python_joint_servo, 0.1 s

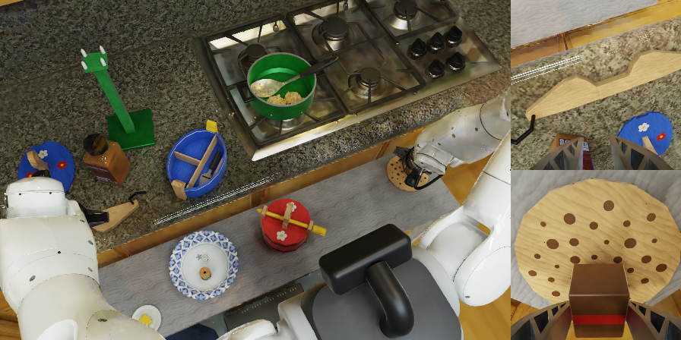R joints 56 -51 -116 -121 4 15 14, 300 -482 -68, 23 -33 -92, 81 58 0, 33. L joints -86 -66 111 -106 61 -34 23, 428 419 172, 37 9 -93, 26 95 19, 20. Camera 1 194 977, 42 -20 -89, -43 -90 0
right.servo_j([0.973, -0.895, -2.033, -2.113, 0.069, 0.268, 0.240])
right.gripper.move(0.033)
left.servo_j([-1.503, -1.149, 1.943, -1.849, 1.067, -0.586, 0.408])
left.gripper.move(0.020)

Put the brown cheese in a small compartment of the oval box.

right.servo_j([1.149, -1.019, -2.058, -2.177, 0.096, 0.089, 0.293])
right.gripper.move(0.023)
left.gripper.move(0.019)
